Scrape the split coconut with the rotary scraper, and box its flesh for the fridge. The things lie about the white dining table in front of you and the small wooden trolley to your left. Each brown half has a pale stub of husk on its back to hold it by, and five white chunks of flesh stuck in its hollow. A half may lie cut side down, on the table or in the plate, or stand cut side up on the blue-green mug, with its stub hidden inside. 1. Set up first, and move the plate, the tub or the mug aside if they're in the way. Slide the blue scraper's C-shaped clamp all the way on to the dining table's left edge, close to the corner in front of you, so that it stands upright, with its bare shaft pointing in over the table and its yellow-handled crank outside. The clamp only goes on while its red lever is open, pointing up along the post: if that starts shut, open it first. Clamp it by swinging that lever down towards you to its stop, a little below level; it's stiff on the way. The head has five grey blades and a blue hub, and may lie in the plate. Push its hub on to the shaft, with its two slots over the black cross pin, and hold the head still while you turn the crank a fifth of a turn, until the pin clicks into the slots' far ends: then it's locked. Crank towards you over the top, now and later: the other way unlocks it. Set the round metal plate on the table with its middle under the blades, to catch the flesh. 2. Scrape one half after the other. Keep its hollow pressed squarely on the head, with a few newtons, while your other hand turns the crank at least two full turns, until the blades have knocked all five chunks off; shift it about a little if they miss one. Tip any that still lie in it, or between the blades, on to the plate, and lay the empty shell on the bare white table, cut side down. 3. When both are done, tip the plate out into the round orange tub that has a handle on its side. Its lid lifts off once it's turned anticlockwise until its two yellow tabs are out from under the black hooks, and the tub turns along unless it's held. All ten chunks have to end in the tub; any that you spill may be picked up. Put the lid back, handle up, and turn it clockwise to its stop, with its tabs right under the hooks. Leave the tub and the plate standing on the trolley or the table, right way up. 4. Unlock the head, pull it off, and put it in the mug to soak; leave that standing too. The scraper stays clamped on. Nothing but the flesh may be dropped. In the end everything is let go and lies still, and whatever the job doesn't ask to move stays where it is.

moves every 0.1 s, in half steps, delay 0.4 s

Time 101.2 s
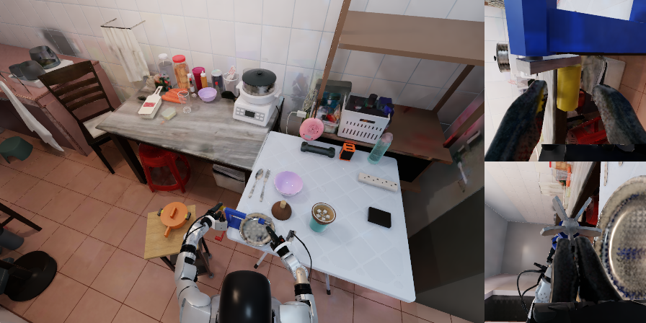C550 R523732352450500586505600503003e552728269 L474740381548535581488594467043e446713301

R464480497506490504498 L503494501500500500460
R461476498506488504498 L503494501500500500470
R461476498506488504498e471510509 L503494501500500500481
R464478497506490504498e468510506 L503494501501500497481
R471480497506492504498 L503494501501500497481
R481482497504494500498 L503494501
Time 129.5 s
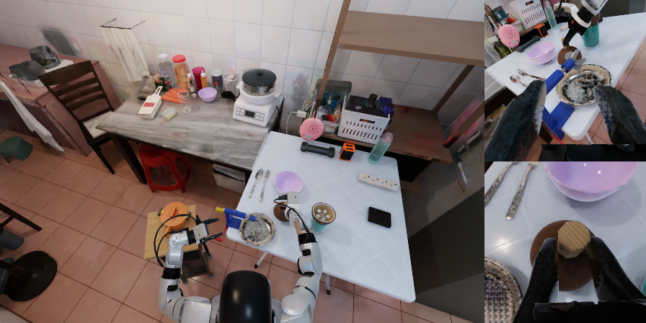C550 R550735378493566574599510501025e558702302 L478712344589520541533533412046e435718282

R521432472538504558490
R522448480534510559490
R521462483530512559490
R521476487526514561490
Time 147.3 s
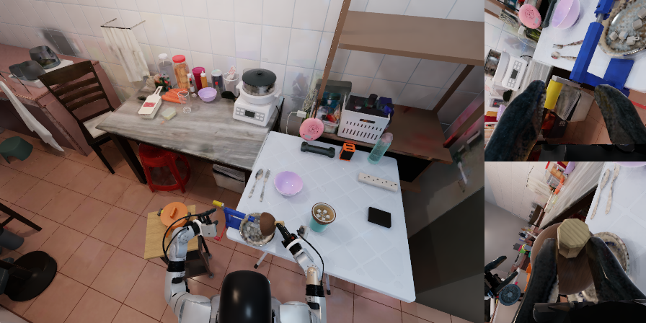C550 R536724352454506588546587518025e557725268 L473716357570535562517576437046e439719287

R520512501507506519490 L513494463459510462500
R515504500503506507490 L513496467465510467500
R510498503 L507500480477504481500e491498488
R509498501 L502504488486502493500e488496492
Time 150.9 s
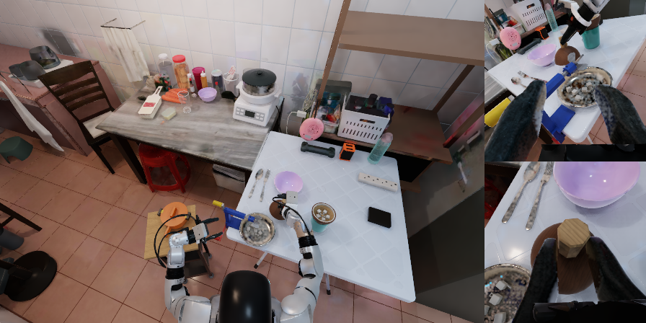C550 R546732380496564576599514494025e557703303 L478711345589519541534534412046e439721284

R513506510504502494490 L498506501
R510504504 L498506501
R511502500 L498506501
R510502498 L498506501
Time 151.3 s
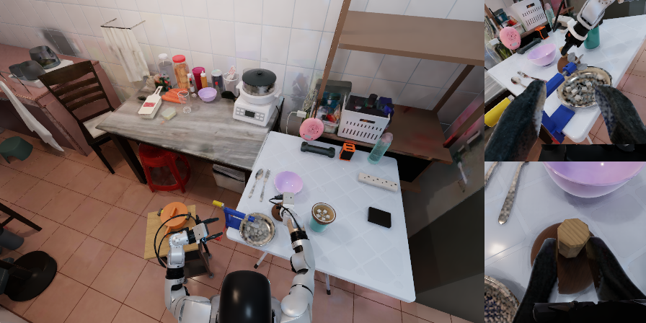C550 R548742384504567574599504490025e551701307 L478711345589519541534533412046e439721284

R510500498 L498506501
R510502498 L498506501
R510500498 L498504501
R510500498
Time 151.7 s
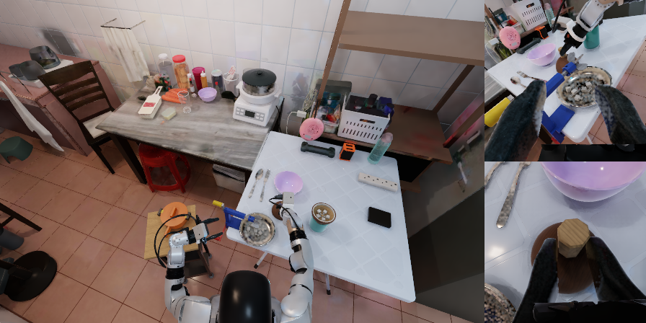C550 R548742384504566575600504491025e550701307 L478711345589519541534533412046e439721284

R510502498
R510500498
R511500500
R511500500
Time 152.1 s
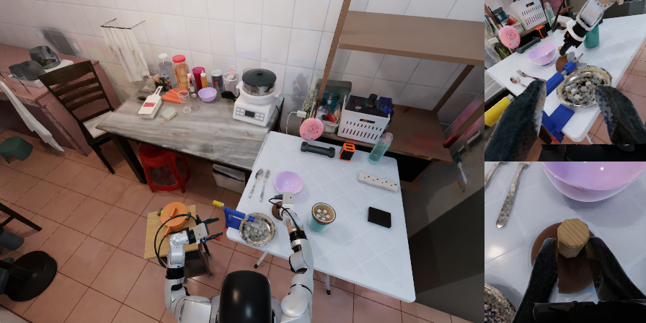C550 R548742384505566575600504491025e550701307 L478712345589519541533533412046e439721284

R510502498
R510502498
R510500498
R506500500499502498516
R501500502500500500516
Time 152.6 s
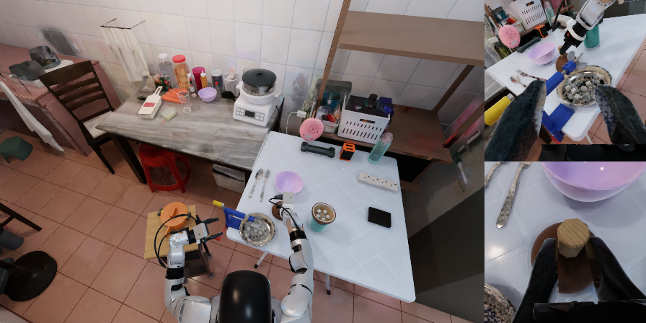C550 R548742384504566575600504491025e550701307 L478712345589520541534533412046e439721284

R503480480500502500514
R503458460
R516424442504508500500
R523402439507512501500
R544394437508522503500
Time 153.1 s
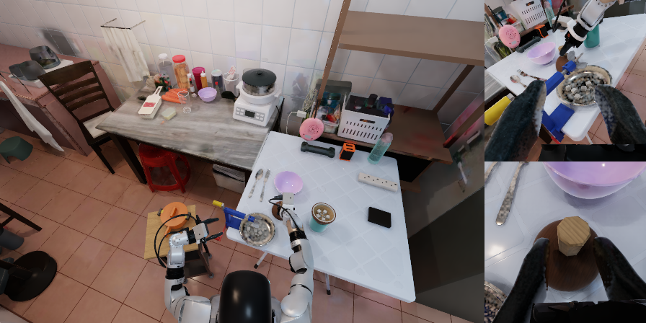C550 R548743383504567574600504491038e551702306 L478712345589520541534533412046e439721284

R561394437509528505500
R579402438509534505500
R593412437509536505500
R608436442509538505500
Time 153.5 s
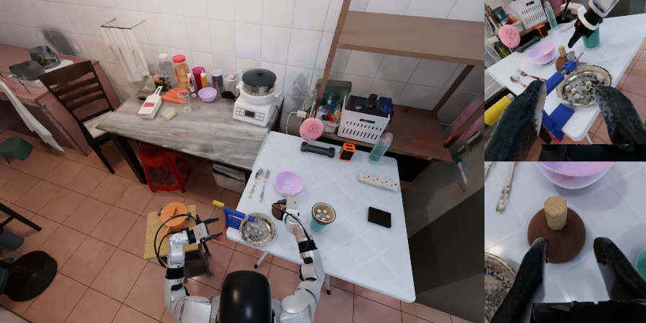C550 R552735372509567573599503486039e560706299 L478712345589520541534533412046e439721284

R619454446507540506500
R622476456506540504500
R622490465506538504500
R611502471506536504500
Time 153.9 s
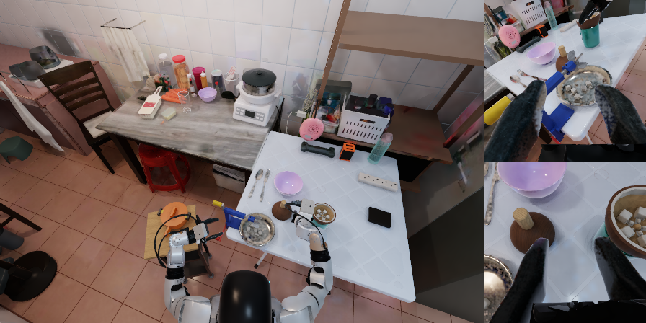C550 R567719360522565572594506466039e566707292 L478712345589520541534533412046e439721284

R603502476505534502500e510496483
R567496484504522500500e504498494
R541494490502514499500
R521496494500506500500
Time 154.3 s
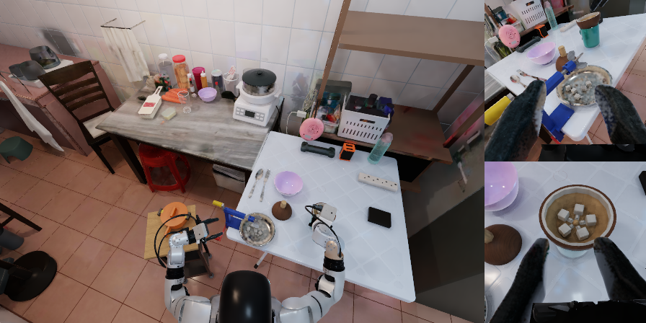C550 R582719354532565568587509451039e571706287 L478712345589520541534533412046e439721284

R516498496500506500500
R514494497
R514492497501506497500
R514492497502506499500
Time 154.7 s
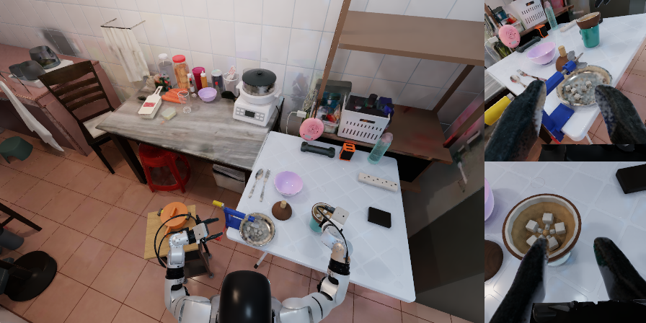C550 R591719352538565566581510443039e572705285 L478712345589520541534533412046e439721284

R514492497502506499500
R512492497502506499500
R514494497501506497500
R512494497
R512492497
R512494497
R512494497
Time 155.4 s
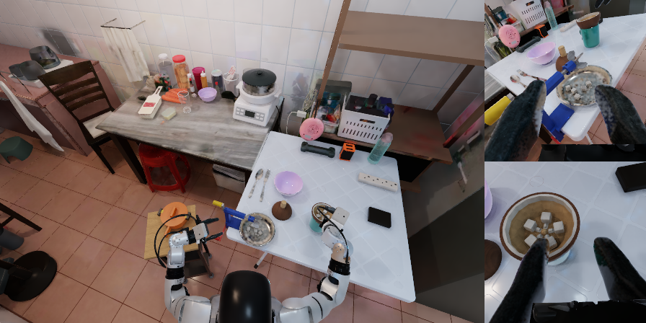C550 R592719352538565566581510442039e572705285 L478712345589520541534533412046e439721284

R512494497
R524500501502508499489
R535504507504510499489
R542518518501510497493
R545524527501508497500
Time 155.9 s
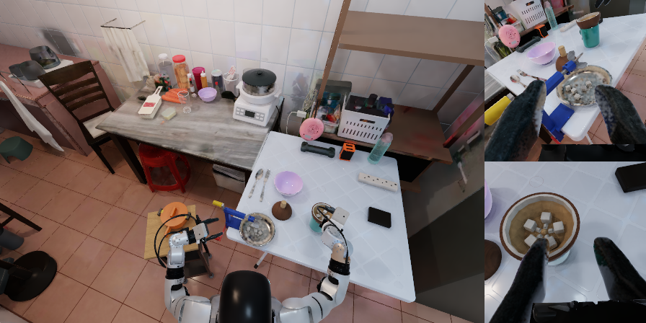C550 R591719352538565566581510443039e572705285 L478712345589520541534533412046e439721284

R543532532500508496500
R546534534500508496500
R536520520500506496500
R524510506499506496500
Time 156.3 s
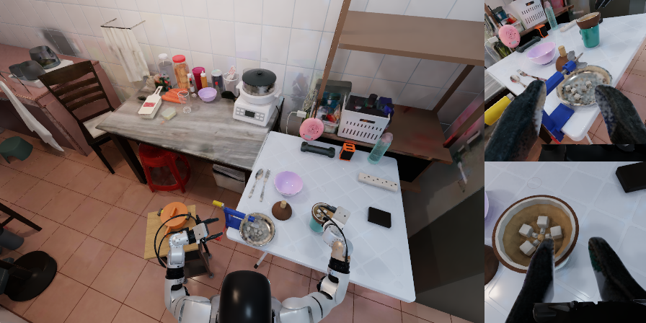C550 R594722354538565566580512442029e572705286 L478712345589520541534533412046e439721284

R516500498
R514492499501506497500
R513492499
R513492499
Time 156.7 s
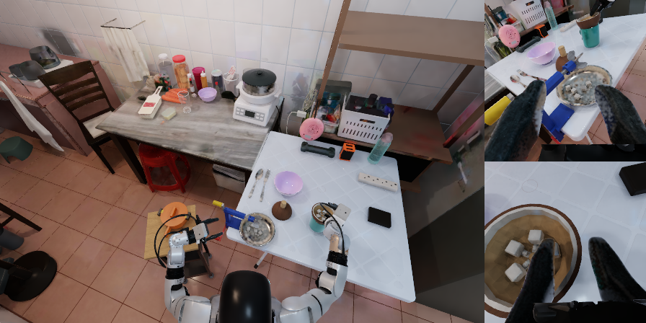C550 R598727360539565565580511441029e571703289 L478712345589520541534533412046e439721284

R512492497
R510492498
R510492498
R512492497
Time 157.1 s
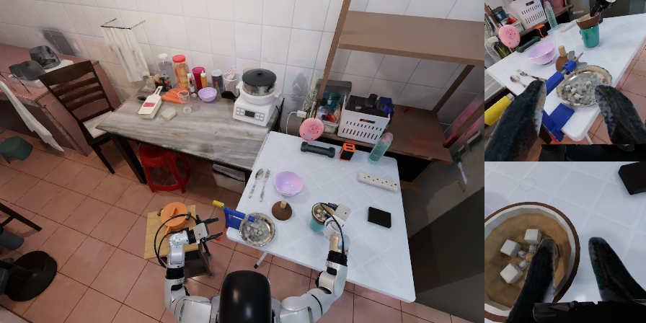C550 R599728360540565565579511440029e571703289 L478712345589520541534533412046e439721284

R512492497
R512492497
R512492497
R516492496505504496471 L500500500500500500488
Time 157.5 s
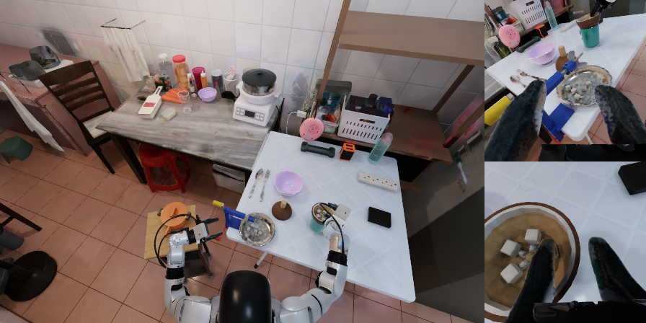C550 R599728360540565565580510440029e571703289 L478712345589520541534533412046e439721284

R517490493506506493471 L500500500500500500488
R515490494506506493484 L500500500500500500492
R513490495503504497489
R508468499502502499489
R506442498502502499489
R507412497
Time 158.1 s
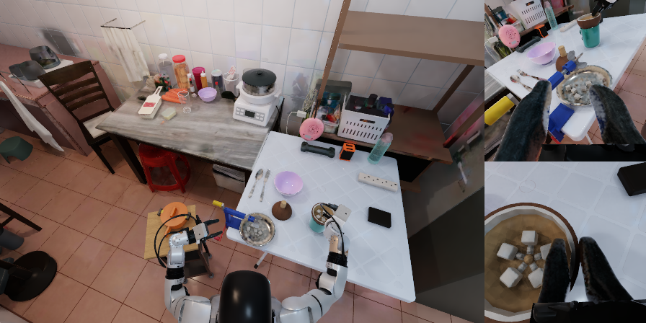C550 R599728359542563565579510440012e571703289 L478712345589520541534533412034e439721284

R506396500 Le488492496
R483400500503490497490 Le488492496
R463416500501480493490
R427446501503460486490 L504496499
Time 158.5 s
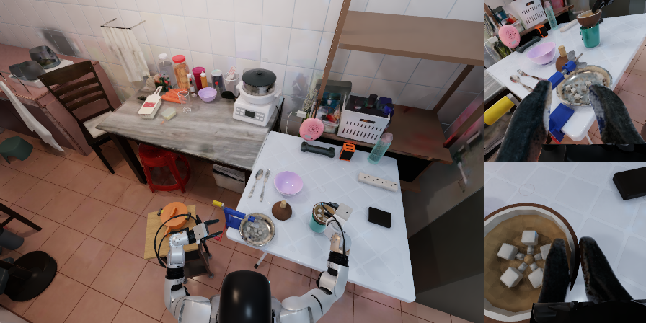C550 R599723359542563565579509440012e571701289 L478712345589520541534533412034e439721283

R405460505508448482490 L502496499
R391472507509442479490 L533490497503512503500
R385474509511440478490 L568482497507522506500
R385482509509438479490e509494486 L592480493508530510500
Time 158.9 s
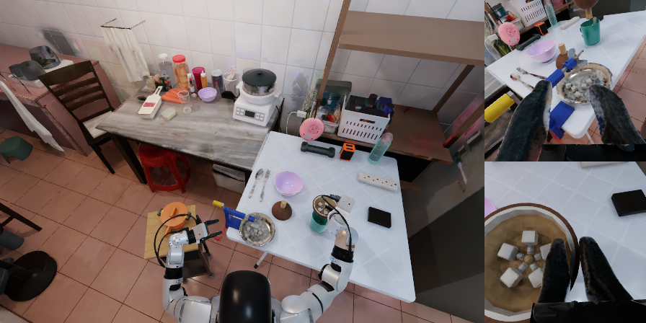C550 R595708360538562569585507447012e572695292 L477712345588521542533533412034e437720283

R384490507509438479490e510488487 L596484492508530514500
R390492509509442479490 L596490492508530514500
R386494511509440479490 L596494492508530514500
R397494511509446479490 L597500494508532514500
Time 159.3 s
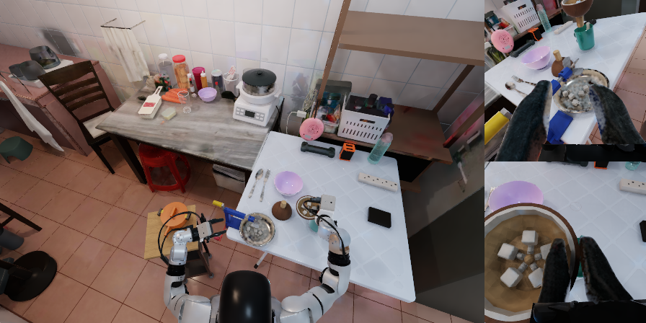C550 R576705361517556581598498480012e573697290 L484710344591521534526536410034e439719287

R403494511512448480490 L595504496506530515500
R418494511510456483490 L595506495506532515500
R429494511509460486490 L595508495508532514500
R461490511508478493490 L559508496506520510500
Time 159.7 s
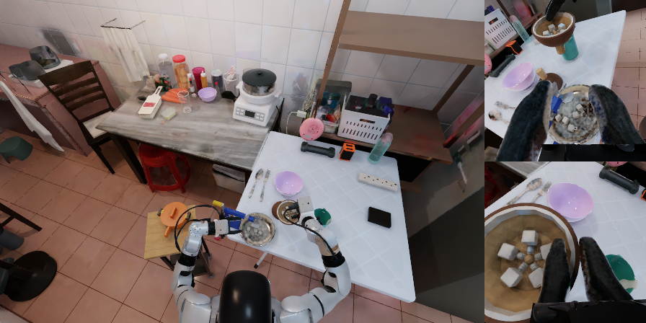C550 R551706361487553584596485524012e573695290 L503707343595527516503543410034e445716298

R487490510507494497490 L527508498502508506500e510486513
R504486509506502500490 L506502500
R506482510507504501490 L506494500
R511482511507504501490 L507488497
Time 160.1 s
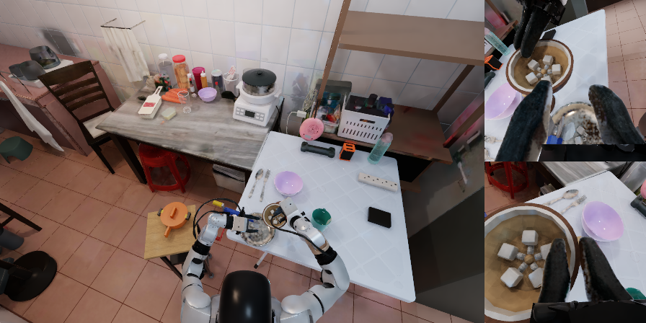C550 R539707362472553580586477546012e572694292 L517707342594533502486545412034e452712305

R511482511507504501490 L506488500
R511480511507504501490 L504488500
R513482510507506501490 L504488500
R513482510507506501490 L506488498
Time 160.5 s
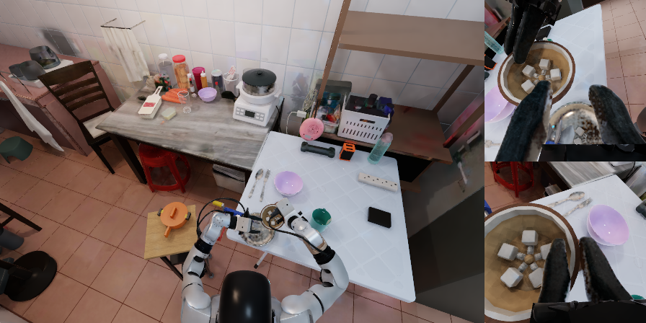C550 R537707361470553579584476548012e572694293 L518709342593536501483545412034e453711306

R513482510507506501490 L506488498
R513482510507506501490 L504488500
R513482510507506501490 L504488499
R513482510507506501490 L504488499
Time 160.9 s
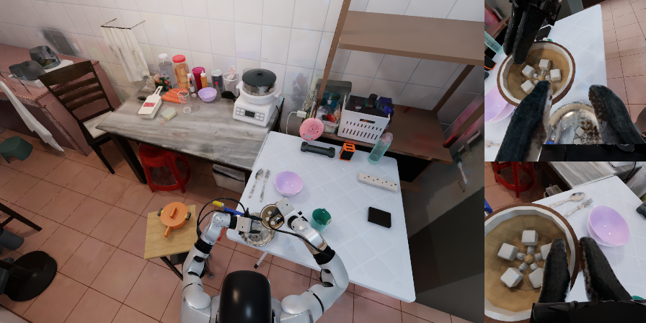C550 R537707362470553579584476548012e572694293 L518709342593536500483545412034e453711306

R511482511505506502490 L523492497507504506500
R511482511505504502490 L539494495511506513500
R510482509505504502490 L549504498512504515500
R510482509507504501490 L546514501509502512500
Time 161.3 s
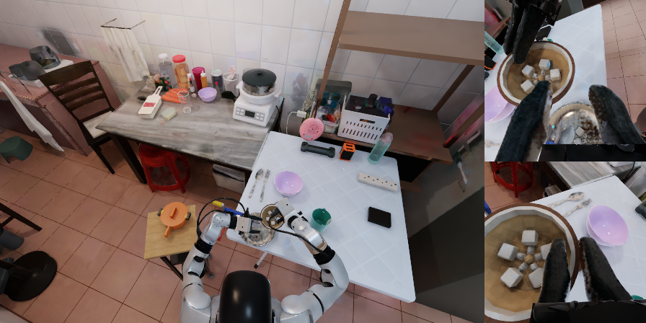C550 R537707362470553579584476548012e572694293 L518709342593536501483545412034e453711306

R513480510507506501490 L546518503504500505500
R513480510507506501490 L546516503
R513482510507506501490 L531508503
R513482510507506501490 L517498504
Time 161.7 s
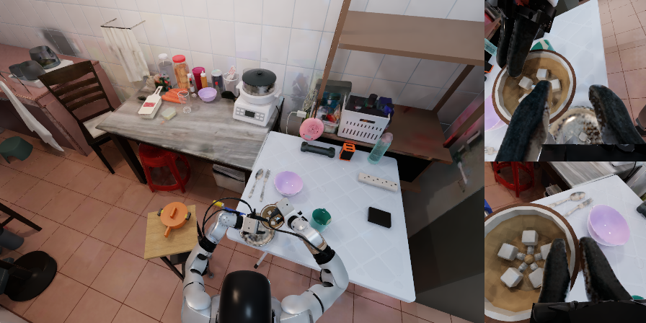C550 R537708362469553579584476549012e572694293 L525710341591542499477547415034e457710308

R513482510507506501490 L508492503
R511482511507504501490 L507488501
R510482509507504501490 L506488500
R512482508507506501490 L506488500
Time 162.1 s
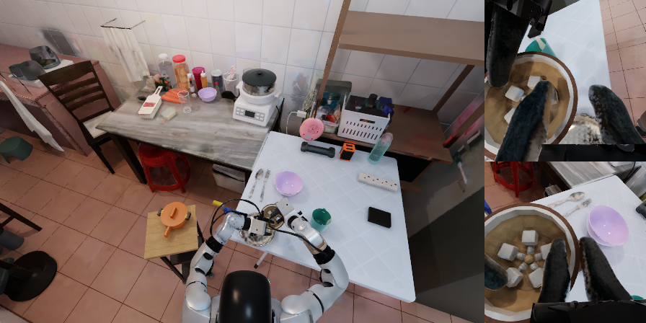C550 R537707362470553579584476548012e572694293 L530714341590543499477546414034e460710309

R513482510507506501490 L506488500
R513482510505506502490 L506488500
R510482509505504502490 L506488500
R513482510505506502490 L506488500
